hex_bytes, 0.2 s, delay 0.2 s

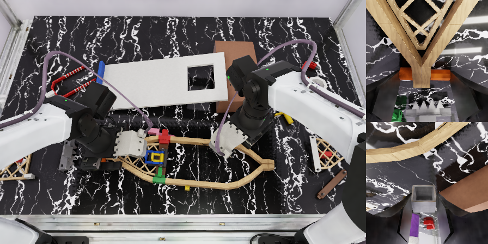R 195 651 315, 1 100 0, -70 1 71, 32. L -205 704 251, 23 97 -1, -7 0 -100, 71. Camera 724, 1 89 45, 100 -1 0

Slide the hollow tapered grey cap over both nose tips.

79C663835857762AAEC628008008008008008005C3
